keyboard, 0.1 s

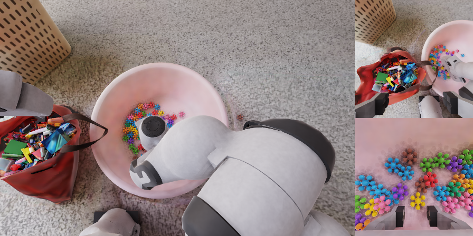R -101 843 117, -11 99 -7, -49 0 87, 32. L -354 430 133, -2 100 -1, 100 2 1, 77. Camera 871, 0 96 27, 100 0 0

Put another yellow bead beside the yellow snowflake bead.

-
